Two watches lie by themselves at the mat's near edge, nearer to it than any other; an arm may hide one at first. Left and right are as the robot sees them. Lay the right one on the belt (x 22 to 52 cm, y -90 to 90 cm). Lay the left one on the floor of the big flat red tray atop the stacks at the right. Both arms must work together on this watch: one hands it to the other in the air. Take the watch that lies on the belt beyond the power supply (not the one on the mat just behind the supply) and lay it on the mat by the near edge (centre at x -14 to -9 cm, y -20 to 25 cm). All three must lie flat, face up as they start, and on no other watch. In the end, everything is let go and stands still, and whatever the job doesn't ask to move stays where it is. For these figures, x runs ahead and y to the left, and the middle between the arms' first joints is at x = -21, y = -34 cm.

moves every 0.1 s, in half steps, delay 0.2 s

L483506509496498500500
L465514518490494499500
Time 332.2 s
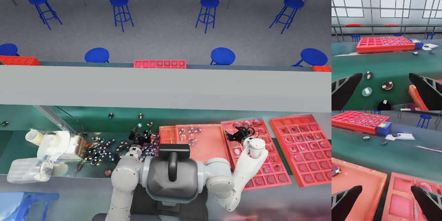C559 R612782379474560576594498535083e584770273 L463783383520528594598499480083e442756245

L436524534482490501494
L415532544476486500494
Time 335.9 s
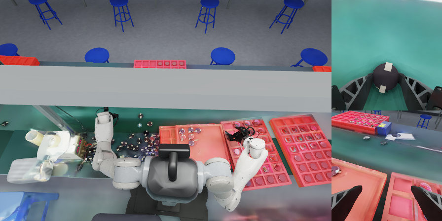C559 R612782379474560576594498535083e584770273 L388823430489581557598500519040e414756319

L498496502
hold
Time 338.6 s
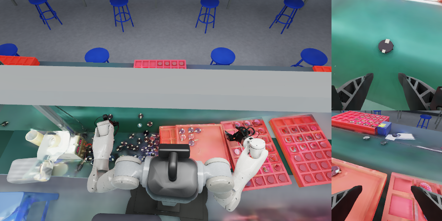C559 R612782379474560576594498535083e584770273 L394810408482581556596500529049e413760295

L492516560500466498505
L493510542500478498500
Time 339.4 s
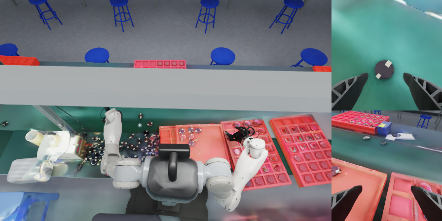C559 R612782379474560576594498535083e584770273 L392813424466580549581499558062e423763316

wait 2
L487522507498500500500
L479544517496500500500
L477544518
L481540519
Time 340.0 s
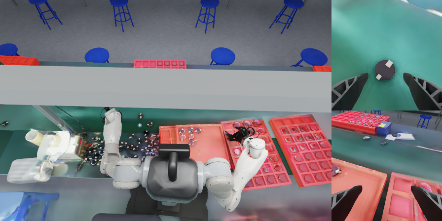C559 R612782379474560576594498535083e584770273 L391815424466581549581499558062e422763316

L487522513500498500461
L496506504500498500461
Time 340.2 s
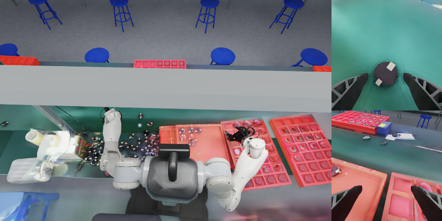C559 R612782379474560576594498535083e584770273 L388821427466581548581500558062e422761320

L500498502500500500475e490492501
L502498502500500500484e490492501
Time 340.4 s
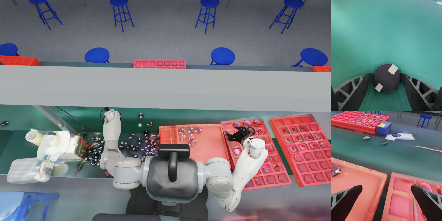C559 R612782379474560576594498535083e584770273 L387823428466581547581500559045e422760322

L502498502500500500484
L502498502500500500484
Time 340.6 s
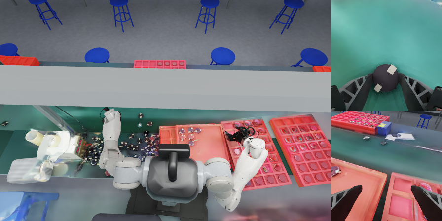C559 R612782379474560576594498535083e584770273 L387823428466581547581500559041e421760322

hold
hold
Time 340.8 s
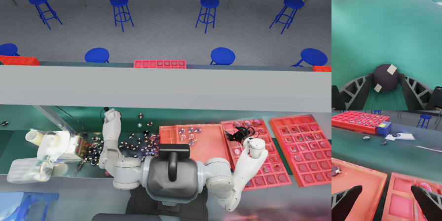C559 R612782379474560576594498535083e584770273 L387823428466581547581500559041e421760322

hold
hold
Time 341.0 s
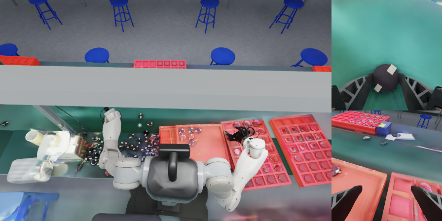C559 R612782379474560576594498535083e584770273 L387823428466581547581500559041e421760322

hold
L500474494
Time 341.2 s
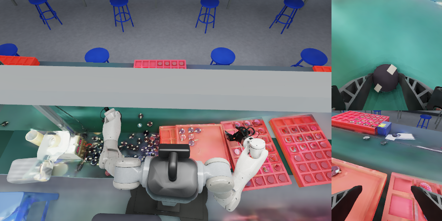C559 R612782379474560576594498535083e584770273 L387823428466581547581500559041e421760322

L503450490
L513430459502508500490
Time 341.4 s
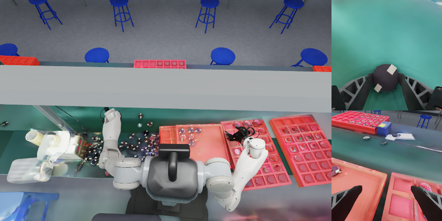C559 R612782379474560576594498535083e584770273 L387822427466582547581500559041e421760321

L525424426502516500490
L531452396502524502490e437486371
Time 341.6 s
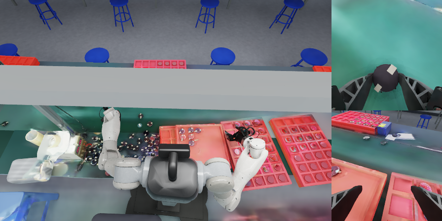C559 R612782379474560576594498535083e584770273 L388816425466582547581500558041e419760318

L540480382502530500490e426460355
L541498368498532502490
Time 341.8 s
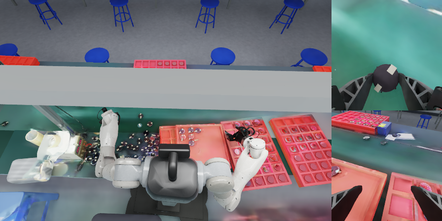C559 R612782379474560576594498535083e584770273 L390809416469581549585500553041e415760307

L545498371500530502490
L543498371500530500490e465416363
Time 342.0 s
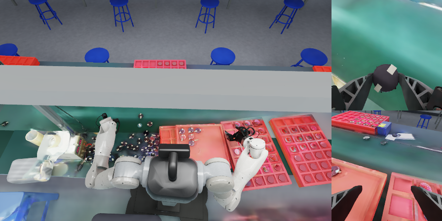C559 R612782379474560576594498535083e584770273 L393808403475581552590500544041e408756292

L543498369500530500490e479404368
L539498368500530502490
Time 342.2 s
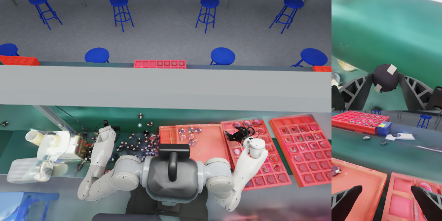C559 R612782379474560576594498535083e584770273 L398808390480581555594500534040e405749278

L541502364498530500490
L539500366498530500490
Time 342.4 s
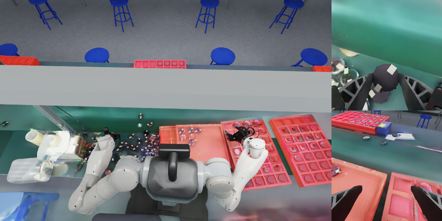C559 R612782379474560576594498535083e584770273 L401808377486581558597500524040e403740264

L541500366498528500490
L539500366498528500490e571412405
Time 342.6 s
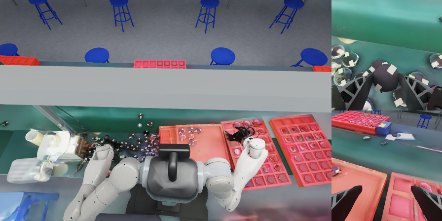C559 R612782379474560576594498535083e584770273 L405808363493581559599500513040e406730252

L539500366498528500490e584418416
L534512376498524500490
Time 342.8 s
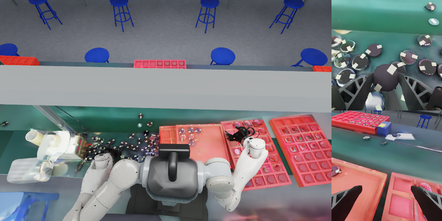C559 R612782379474560576594498535083e584770273 L410808350499581559600500502040e411720242

L532524384498522500490
L522546417498514500490e585518462
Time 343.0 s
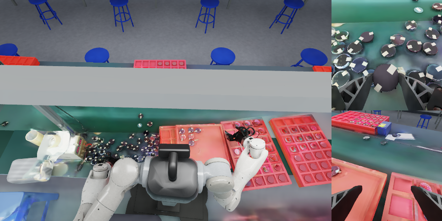C559 R612782379474560576594498535083e584770273 L413808337505581559600500491040e421713233

L510562447498506500490e549536485
L506556476
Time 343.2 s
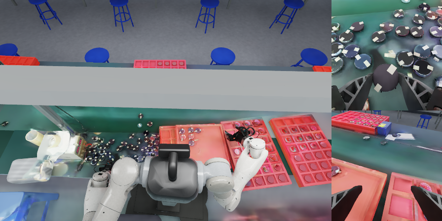C559 R612782379474560576594498535083e584770273 L417811326509581558599500484040e430712228

L503550482
L501526492500500500518e530536498
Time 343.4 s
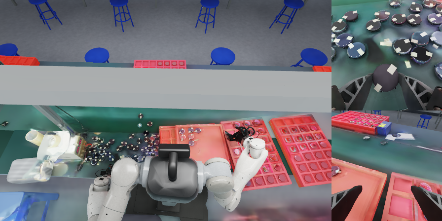C559 R612782379474560576594498535083e584770273 L418817322511581558598500482040e434716227

L500508496500500500518e542534495
L498500502500498500513
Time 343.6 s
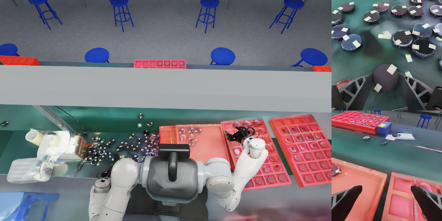C559 R612782379474560576594498535083e584770273 L418822320511581558598500481042e436719227

hold
hold
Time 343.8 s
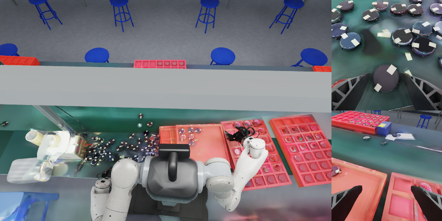C559 R612782379474560576594498535083e584770273 L418822320511581558598500482056e439722226

hold
hold
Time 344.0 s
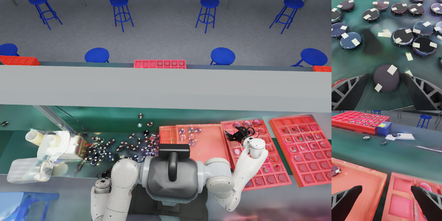C559 R612782379474560576594498535083e584770273 L418822320511581558598500482057e440722226

L500480500
L500460500
L480452493486506505500e508490497
L463452487469514508500e482498505
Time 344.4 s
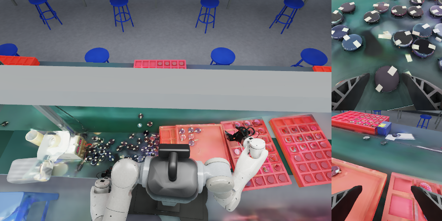C559 R612782379474560576594498535083e584770273 L418819320511581558598500482057e440721226

L450468495465518512500
L446488494463520514500
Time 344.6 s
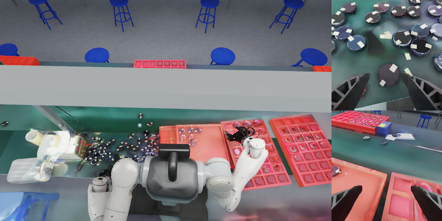C559 R612782379474560576594498535083e584770273 L415815318511586550598500479057e439719226

L451496489465518512505e423508535
L453498487467516510505e439514536
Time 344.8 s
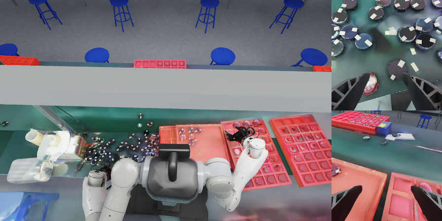C559 R612782379474560576594498535083e584770273 L410812318510592537596501472057e432719228

L466498496480510507500
L478500499488506505500
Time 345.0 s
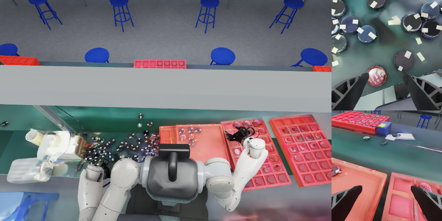C559 R612782379474560576594498535083e584770273 L405812316509597524594500465060e425719232

L490502495494502502500
L496502496e506512498
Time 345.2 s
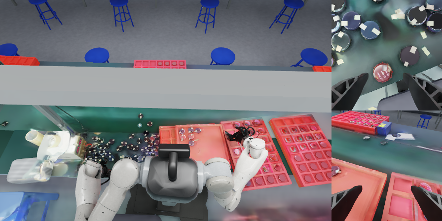C559 R612782379474560576594498535083e584770273 L402812316507598518593500462061e420720235

L498502496e510512497
hold
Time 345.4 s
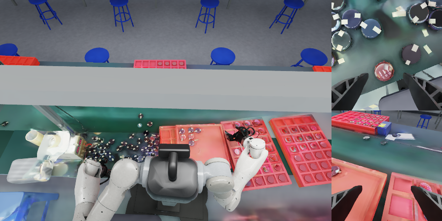C559 R612782379474560576594498535083e584770273 L402812316507598516592500461061e419720235

hold
hold
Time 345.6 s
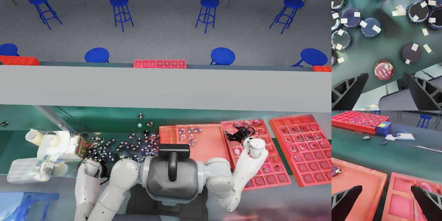C559 R612782379474560576594498535083e584770273 L402812316507598516592500462061e420721235

L494524500
L492546501
L494550504
